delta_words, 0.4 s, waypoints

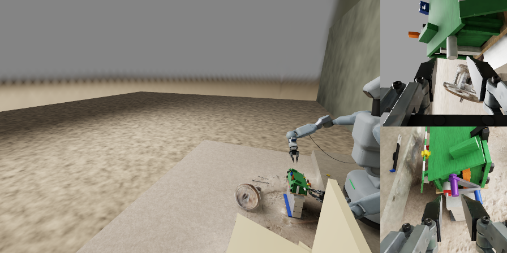R 1035 862 1706, -13 69 -72, -94 14 30, 24. L 959 927 1323, -44 12 89, 17 98 -5, 34. Camera 1219, 0 28 96, 100 0 0

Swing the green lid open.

R left 6 down 15 away 15 tipnear 1 cw 1 tipright 5 close 1 L right 1 down 1 away 1 tipaway 0 close 1
